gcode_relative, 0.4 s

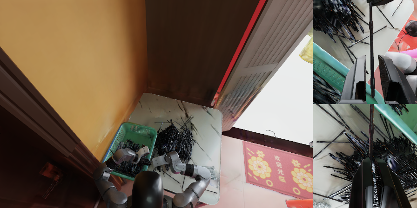R 268 -63 168, 30 29 -91, 87 30 38, 4. L 243 15 166, -3 -73 -68, -86 -33 39, 13. Camera -56 -18 1102, 64 0 -77, 2 -100 1

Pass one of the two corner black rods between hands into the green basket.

T1 G91 G1 X0.0 Y0.0 Z0.0 A0.0 B0.0 C0.0 S0.0
T2 G91 G1 X1.4 Y0.6 Z-0.2 A0.2 B-0.3 C0.3 S0.0
